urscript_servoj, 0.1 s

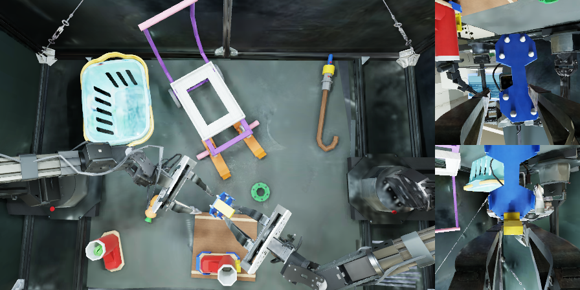R joints 30 1 26 -75 56 -72, -60 -17 230, 49 74 -45, -83 56 1, 22. L joints 14 -2 47 76 -41 130, -37 53 176, -46 -78 -42, 86 -50 0, 41. Camera 3 7 866, 15 2 -99, 1 -100 -1
servoj([0.5186, 0.0157, 0.4576, -1.3089, 0.9820, -1.2603]) # right
rq_move(162) # right
servoj([0.2457, -0.0423, 0.8122, 1.3308, -0.7115, 2.2640]) # left
rq_move(78) # left

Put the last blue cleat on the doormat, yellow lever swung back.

servoj([0.5342, 0.0214, 0.4711, -1.3523, 0.9677, -1.2474]) # right
rq_move(255) # right
rq_move(80) # left
